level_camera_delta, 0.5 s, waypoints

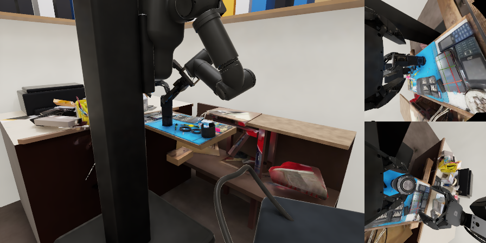R -88 238 1137, -64 70 30, 42 -1 91, 66. L -130 239 1216, 35 70 -63, 87 1 49, 108. Camera 388, 0 30 95, 100 0 0

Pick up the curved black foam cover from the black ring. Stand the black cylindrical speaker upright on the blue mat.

R499499501501499500498 L500500500500500500499
